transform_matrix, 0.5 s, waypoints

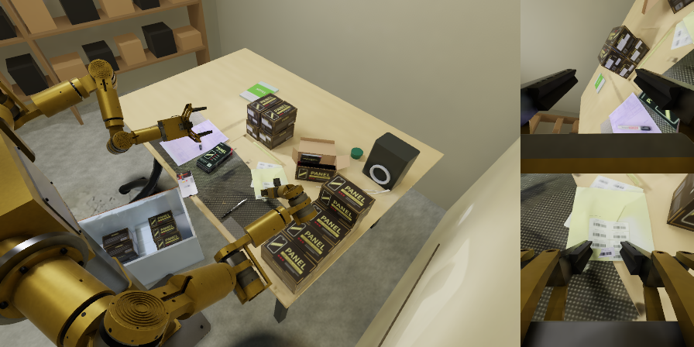R 668 -167 22, 32 52 -79, 84 -55 -2, 47. L 626 187 242, 95 3 -30, -24 -53 -82, 90. Camera 133 -643 983, 45 47 -76, 72 -69 0
right matrix: 0.446 0.837 0.318 0.668 0.656 -0.547 0.520 -0.167 0.609 -0.024 -0.793 0.022; gripper: 0.047
left matrix: 0.178 -0.239 0.955 0.626 -0.850 -0.527 0.027 0.187 0.496 -0.816 -0.296 0.242; gripper: 0.090

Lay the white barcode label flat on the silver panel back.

right matrix: 0.355 0.900 0.253 0.666 0.705 -0.436 0.560 -0.165 0.614 -0.021 -0.789 0.022; gripper: 0.048
left matrix: 0.172 -0.241 0.955 0.627 -0.850 -0.527 0.020 0.190 0.499 -0.815 -0.295 0.243; gripper: 0.091
